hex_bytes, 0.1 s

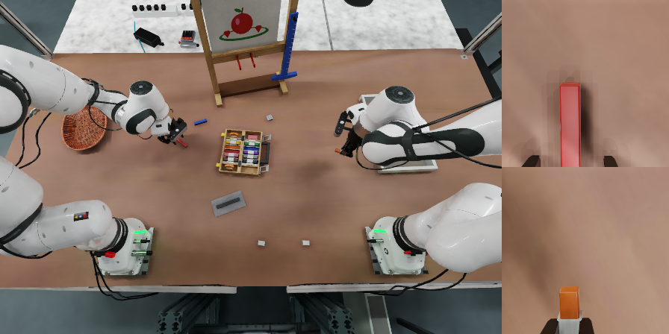R 374 820 386, -4 100 1, 39 0 92, 16. L -365 913 500, 0 100 0, -63 0 -78, 45. Camera 928, -1 93 36, 100 1 0

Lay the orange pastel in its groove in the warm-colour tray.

8B77D58037FB7FC7E1FFF800800800800800800818
